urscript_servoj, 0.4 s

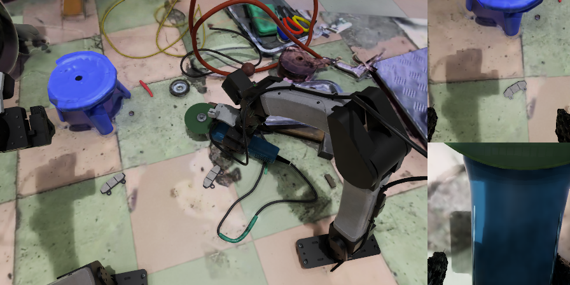R joints 26 110 75 -44 -7 -28, 337 -97 47, 10 19 -98, 81 -58 -3, 80. L joints 13 76 98 -83 7 9, 276 337 319, 48 0 -88, 3 -100 2, 94. Camera -39 31 772, 46 -8 -88, -17 -98 -1
servoj([0.4614, 1.9270, 1.3005, -0.7696, -0.1277, -0.4812]) # right
rq_move(37) # right
servoj([0.2298, 1.3343, 1.7050, -1.4475, 0.1227, 0.1657]) # left
rq_move(0) # left

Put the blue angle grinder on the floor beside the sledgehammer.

servoj([0.4502, 1.9457, 1.2647, -0.6715, -0.1245, -0.4757]) # right
